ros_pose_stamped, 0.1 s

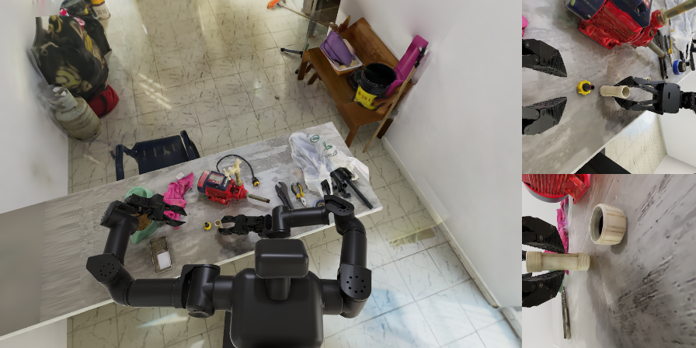R 333 258 53, 13 83 -54, -99 15 0, 27. L 346 420 102, 0 -71 -71, -100 0 0, 32. Camera -86 39 1337, 48 2 -88, 3 -100 -1
right_pose: {position: {x: 0.3331, y: 0.2576, z: 0.0528}, orientation: {x: -0.571, y: 0.667, z: 0.311, w: 0.364}}
right_gripper: {position: 0.0272}
left_pose: {position: {x: 0.3458, y: 0.4203, z: 0.1018}, orientation: {x: 0.652, y: -0.654, z: 0.269, w: 0.272}}
left_gripper: {position: 0.0318}

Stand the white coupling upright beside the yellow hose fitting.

right_pose: {position: {x: 0.3313, y: 0.2578, z: 0.0472}, orientation: {x: -0.572, y: 0.669, z: 0.309, w: 0.360}}
right_gripper: {position: 0.0483}
left_pose: {position: {x: 0.3456, y: 0.4203, z: 0.1016}, orientation: {x: 0.652, y: -0.654, z: 0.269, w: 0.273}}
left_gripper: {position: 0.0322}
